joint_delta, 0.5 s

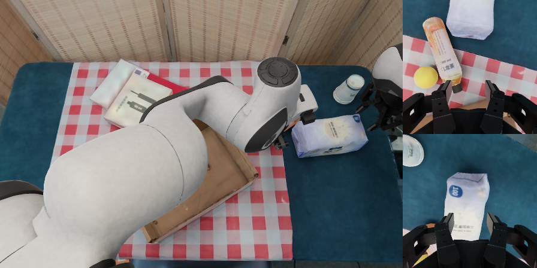R joints -32 24 8 -102 0 121 1, 575 -504 176, -6 10 -99, -94 -34 2, 50. L joints -24 29 -19 -101 3 140 -12, 524 -228 173, 7 -22 -97, -97 -26 -1, 50. Camera 217 -30 869, 40 1 -92, 1 -100 -1

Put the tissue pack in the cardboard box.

R461588490637523430451500 L462604497663517443505501
